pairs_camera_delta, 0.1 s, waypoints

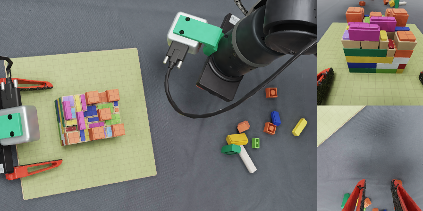R 73 -46 728, -31 17 94, 39 -87 29, 30. L -153 26 692, 72 -6 69, 14 99 -6, 98. Camera 704, 39 -11 -91

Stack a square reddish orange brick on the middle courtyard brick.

R: position x=+31 y=-5 z=+27 rotation rx=-3.4 ry=+3.4 rz=+4.1 grip=+1 | L: position x=-5 y=+3 z=+5 rotation rx=-0.4 ry=-1.0 rz=-0.1
